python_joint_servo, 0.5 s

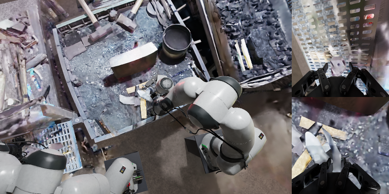R joints 28 39 2 -135 9 179 -6, 438 -54 37, 9 7 -99, 44 -90 -3, 51. L joints 42 20 20 -116 -2 123 -27, 246 779 254, -18 -13 -98, 98 -3 -18, 81. Camera 198 92 1304, 18 -5 -98, -25 -97 0
right.servo_j([0.495, 0.679, 0.038, -2.351, 0.162, 3.132, -0.099])
right.gripper.move(0.051)
left.servo_j([0.729, 0.349, 0.348, -2.030, -0.034, 2.140, -0.471])
left.gripper.move(0.081)

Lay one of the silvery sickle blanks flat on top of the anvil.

right.servo_j([0.493, 0.679, 0.040, -2.350, 0.162, 3.132, -0.099])
right.gripper.move(0.011)
left.gripper.move(0.080)
